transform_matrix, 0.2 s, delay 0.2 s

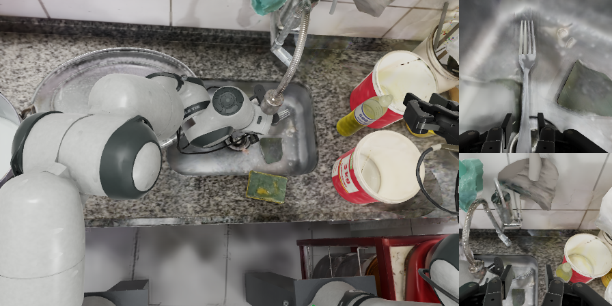R 396 -289 594, 72 1 -69, 1 -100 0, 45. L 535 -122 31, 14 -35 -93, -91 -40 2, 34. Camera 181 123 1084, 24 -16 -96, -4 -99 16
right matrix: 0.692 0.006 0.722 0.396 0.002 -1.000 0.007 -0.289 0.722 -0.003 -0.692 0.594; gripper: 0.045
left matrix: 0.380 -0.915 0.136 0.535 -0.845 -0.403 -0.352 -0.122 0.377 0.019 -0.926 0.031; gripper: 0.034

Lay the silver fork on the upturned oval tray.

right gripper: 0.044
left matrix: 0.378 -0.916 0.136 0.537 -0.845 -0.401 -0.354 -0.127 0.379 0.019 -0.925 0.024
